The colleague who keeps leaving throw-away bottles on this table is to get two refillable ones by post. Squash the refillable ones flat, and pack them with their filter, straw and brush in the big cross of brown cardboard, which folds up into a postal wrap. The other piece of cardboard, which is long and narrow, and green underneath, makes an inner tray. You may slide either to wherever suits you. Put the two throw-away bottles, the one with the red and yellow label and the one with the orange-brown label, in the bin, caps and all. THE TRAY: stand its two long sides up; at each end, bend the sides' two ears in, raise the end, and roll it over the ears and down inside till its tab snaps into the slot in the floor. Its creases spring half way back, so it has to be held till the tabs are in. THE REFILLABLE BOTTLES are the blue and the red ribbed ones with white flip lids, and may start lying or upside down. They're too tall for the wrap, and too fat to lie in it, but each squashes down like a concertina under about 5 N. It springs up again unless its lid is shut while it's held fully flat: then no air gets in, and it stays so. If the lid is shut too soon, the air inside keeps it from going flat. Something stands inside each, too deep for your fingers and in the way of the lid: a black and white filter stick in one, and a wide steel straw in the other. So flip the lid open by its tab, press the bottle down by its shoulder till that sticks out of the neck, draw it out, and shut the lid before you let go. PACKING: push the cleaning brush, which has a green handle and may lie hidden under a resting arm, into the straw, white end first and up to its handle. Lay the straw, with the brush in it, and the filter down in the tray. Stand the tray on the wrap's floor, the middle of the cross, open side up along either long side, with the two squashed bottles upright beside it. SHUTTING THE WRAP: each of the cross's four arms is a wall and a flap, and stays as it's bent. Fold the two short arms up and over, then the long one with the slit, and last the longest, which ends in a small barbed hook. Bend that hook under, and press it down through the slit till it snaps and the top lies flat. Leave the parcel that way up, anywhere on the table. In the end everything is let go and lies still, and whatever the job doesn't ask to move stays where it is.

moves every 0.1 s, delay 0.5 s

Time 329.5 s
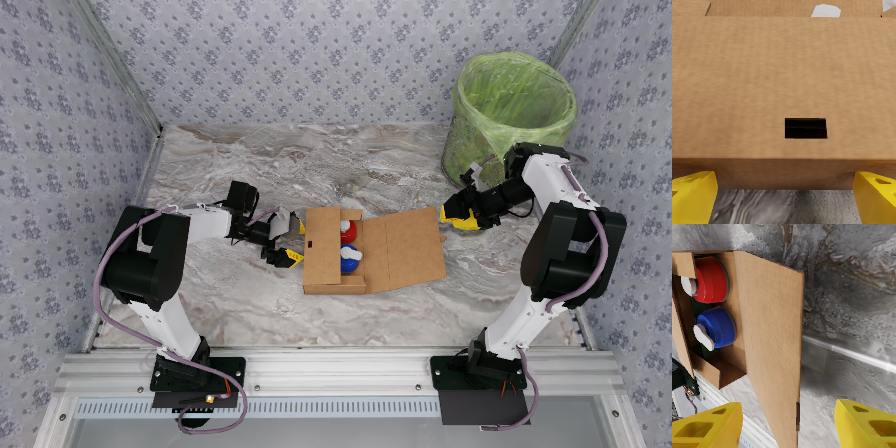C560 R563686358437578500578563500047 L477703355585552499501496400071

R481510502502503500500
R490505504503503500500
R489490504503503499500
R482477503503502499500
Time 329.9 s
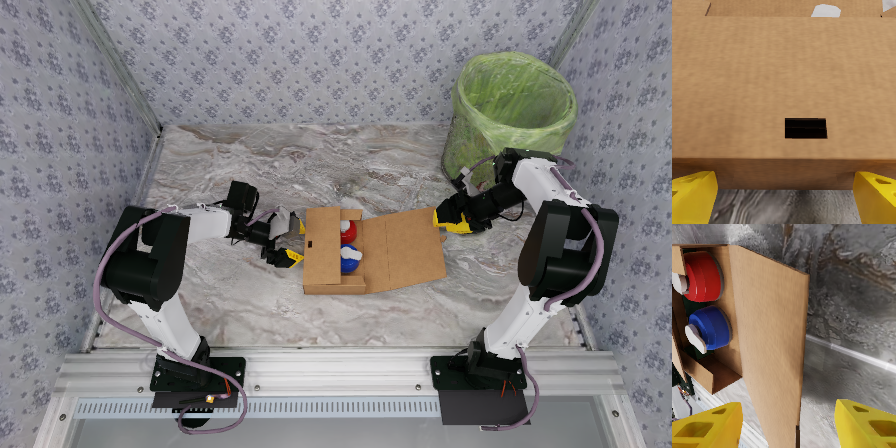C560 R558690358437578498578563502047 L477703355585552499501496400071

R473464502503502496500
R467453503505502493500
R462449501504502490500
R460452499503503487500
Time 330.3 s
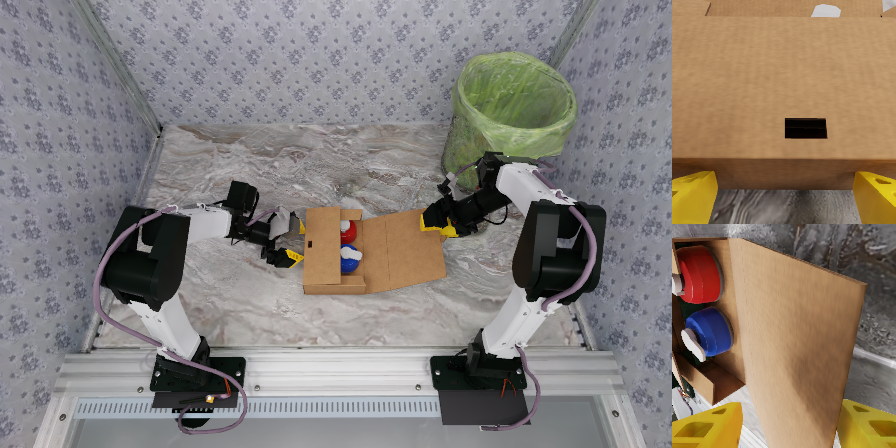C560 R553692358437578497578563500047 L477703355585552499501496400071

R461461498501504487500
R464468497501505487500
R474476498501506489500
R474480498501506490500
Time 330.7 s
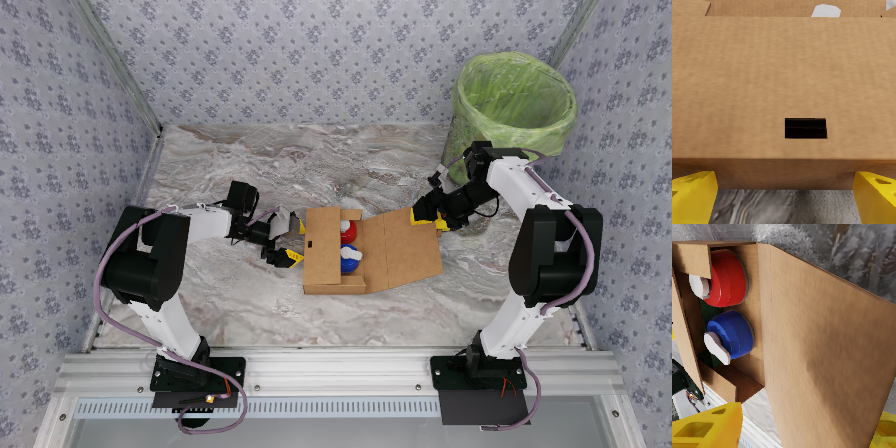C560 R544683359440580497580560503047 L477703355585552499501496400071

R471483500500506490500
R476487501501506492500
R475493503500505493500
R478498503500506494500
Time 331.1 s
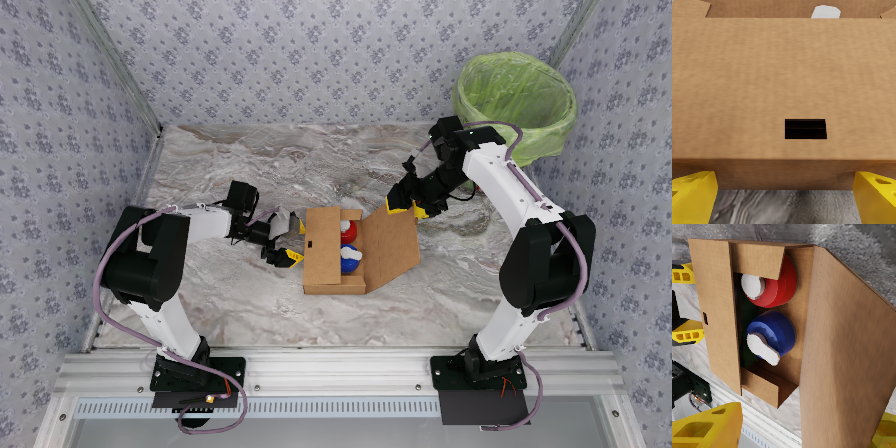C560 R530672359448585497585552506047 L477703355586552499501497400071

R477499504501505495500
R482500504502504496500
R485500505502504497500
R486500506502504497500
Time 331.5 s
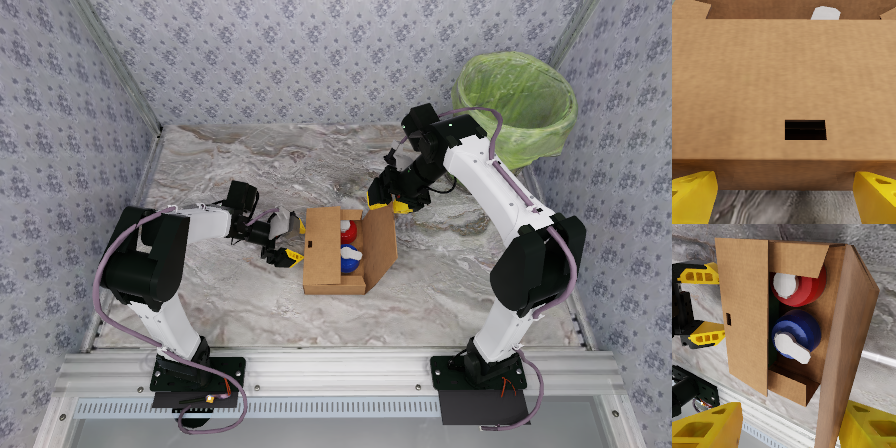C560 R521667358453588498588547505047 L477703355586552499501497400071

R485500506503503497500
R485500506503502497500
R486500506503502498500
R487499506503502498500
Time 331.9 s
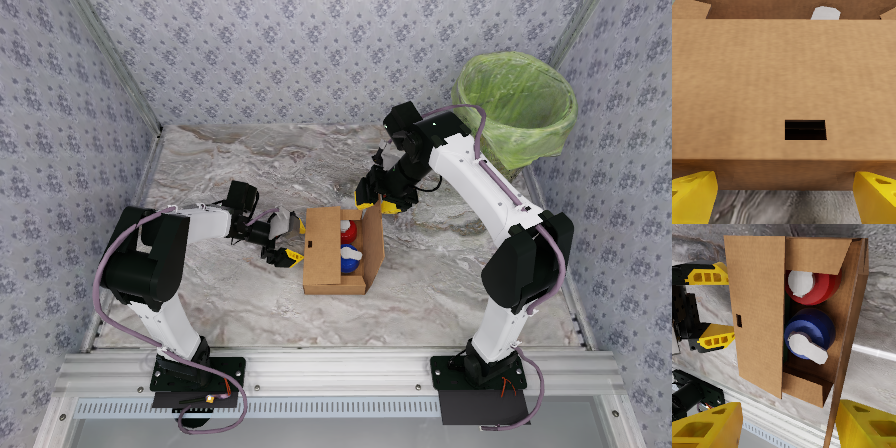C560 R516666358456590497590544502047 L477703355586552499501497400071

R487499506504502498500
R487499506504502498500
R490499506504502498500
R492499506504502499500
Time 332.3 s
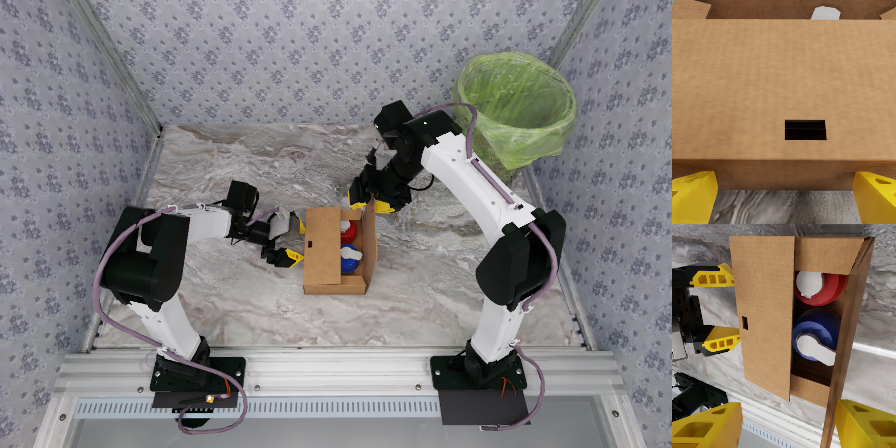C560 R512666358457590496590543502047 L477703355586552499501497400071

R494499506504503499500
R494499506504502499500
R494499506504502499500
R494499506504502499500
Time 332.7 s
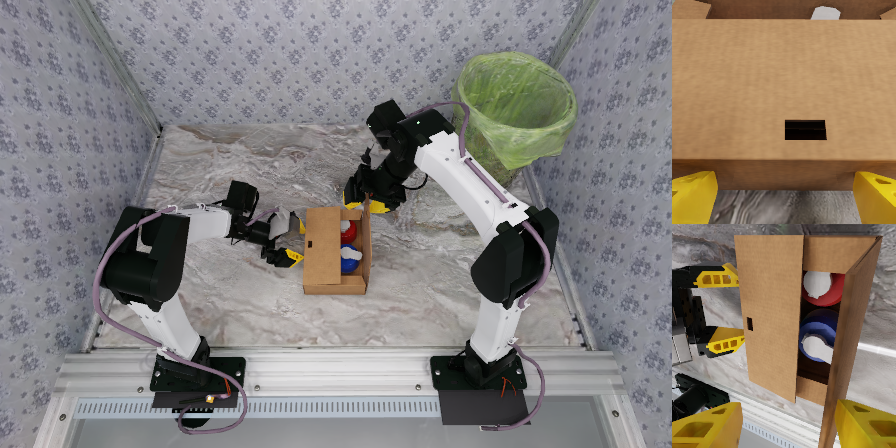C560 R510666358458591496591542502047 L477703355586552499501497400071

R495499506504502499500
R496500506503501500500
R497500506503501501500
R498500506
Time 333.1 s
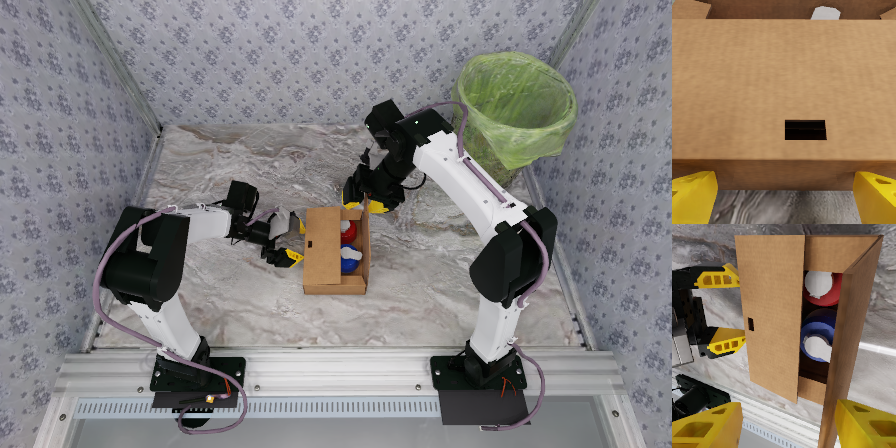C560 R510666358459591496591541501047 L477703355586552499501497400071

R498500505
R499500504
R500501502
hold
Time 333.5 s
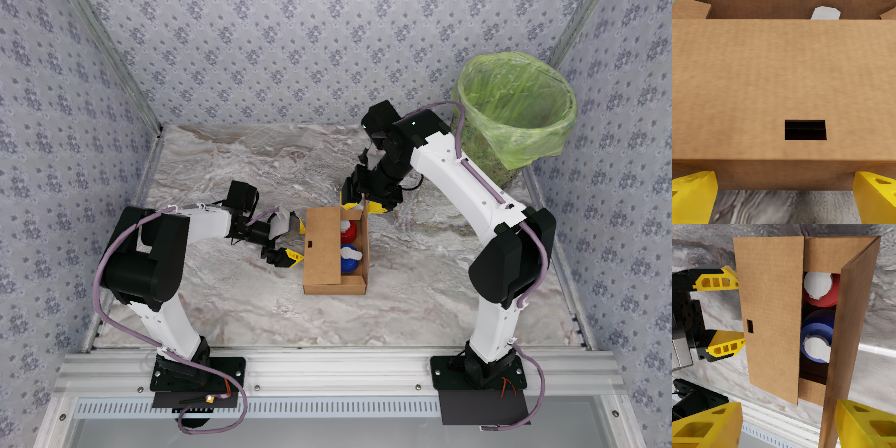C560 R509666358460592497592540500047 L477703355586552499501497400071

R502501499
R502502499
R502501499
R502501499
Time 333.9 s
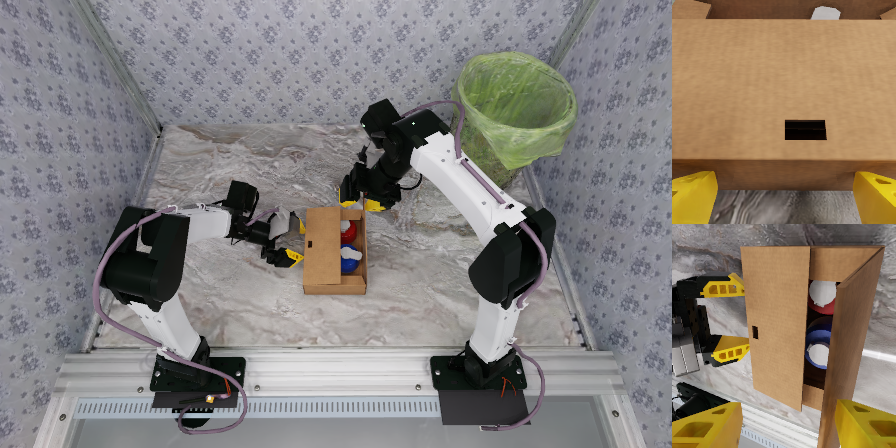C560 R508666359459591500591541501047 L477703355586552499501497400071

R502501499
R502502499
R502501498
R502501498
R502501498
R502500498
R502500499
R501499499
R501499499
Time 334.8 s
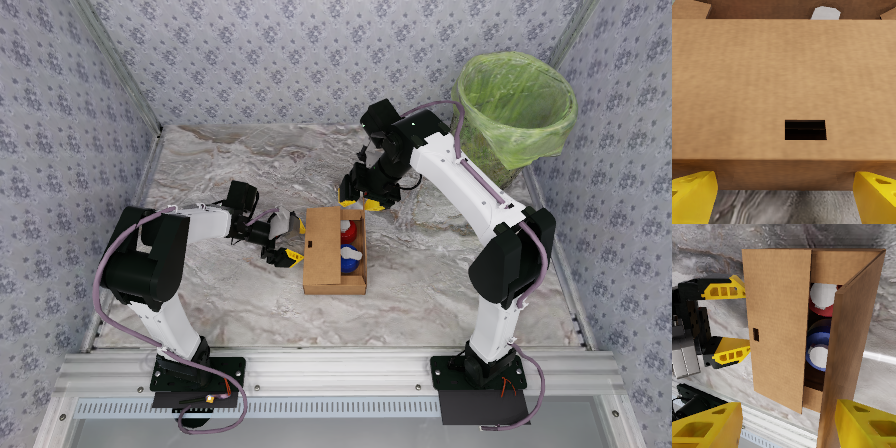C560 R508666359459591500591541501047 L477703355586552499501497400071

R503486499
R504472499
R503465497500500500487
R503467494499499499487
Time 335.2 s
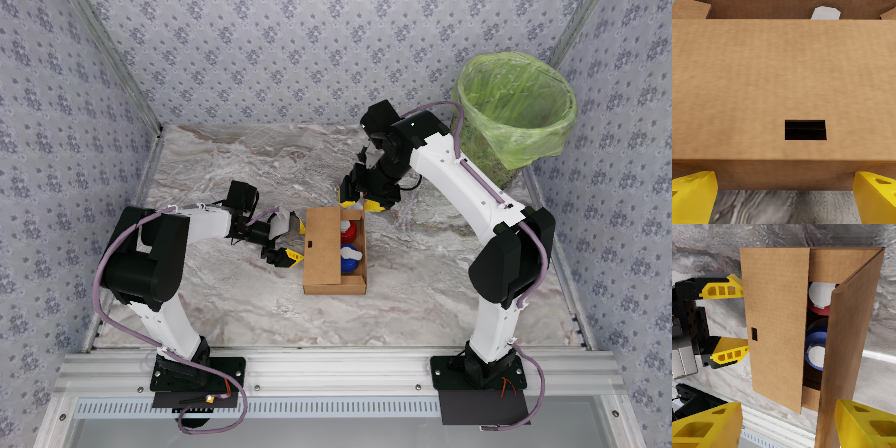C560 R508666359459591500591541501047 L477703355586552499501497400071

R501489485496499497475
R498506479494499496482
R494514476494500496473
R492513473496500497482
R493499482500501500495
R496488492504502503500
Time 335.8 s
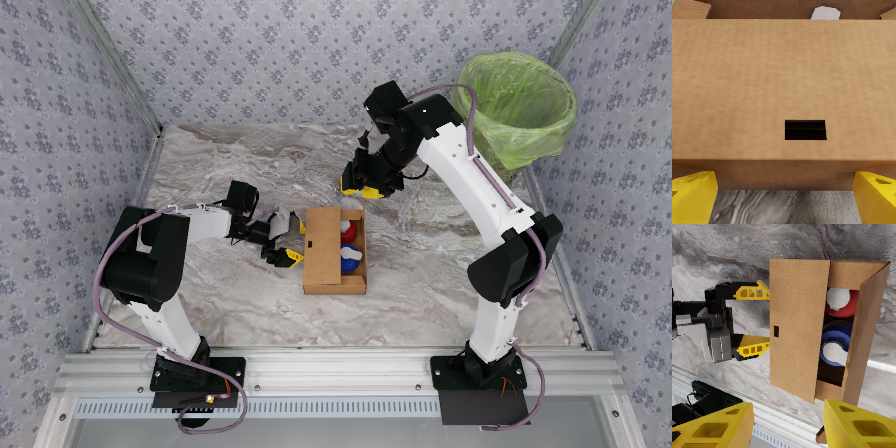C560 R508654360456590505590544503027 L477703355586552499501497400071

R499486500504502503500
R500495500503502502500
R500502500503501502500
R500505500502501502500
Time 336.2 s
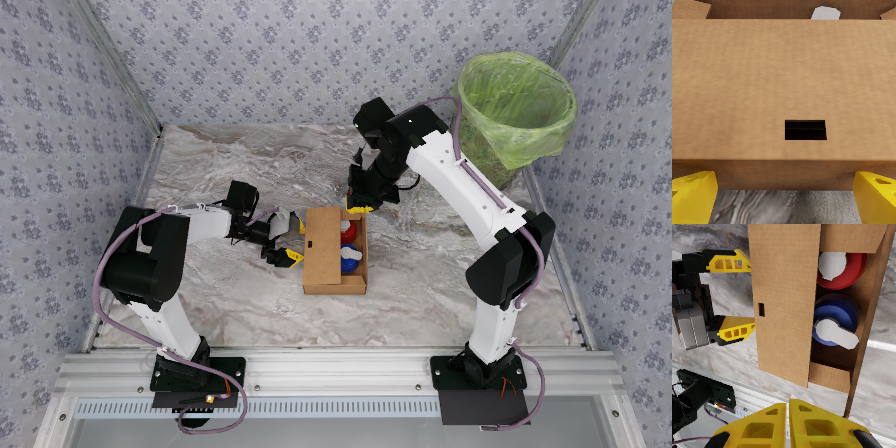C560 R506662352462592495592538501000 L477703355586552499501497400071

R500502501503501502500
R499499502504501502500
R499498501504501502500
R500498501504501502500
